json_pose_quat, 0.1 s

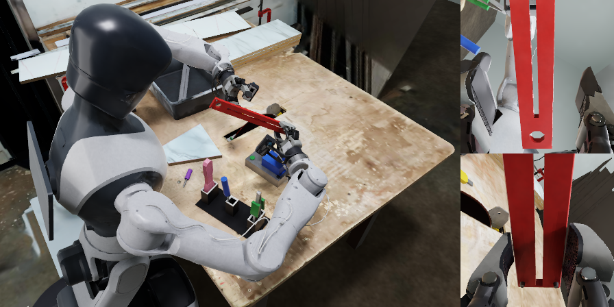R 555 -37 217, 25 97 9, 46 -20 86, 43. L 461 59 294, -10 -98 -18, 45 -20 87, 66. Camera -51 -719 1037, 35 59 -73, 86 -51 0
{"right": {"position": [0.555, -0.037, 0.217], "rotation": [0.100, -0.253, -0.625, -0.731], "gripper": 0.043}, "left": {"position": [0.461, 0.059, 0.294], "rotation": [0.615, 0.752, 0.148, -0.187], "gripper": 0.066}}

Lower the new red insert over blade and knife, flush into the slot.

{"right": {"position": [0.555, -0.037, 0.223], "rotation": [0.101, -0.249, -0.623, -0.735], "gripper": 0.000}, "left": {"position": [0.462, 0.060, 0.294], "rotation": [0.614, 0.752, 0.150, -0.186]}}
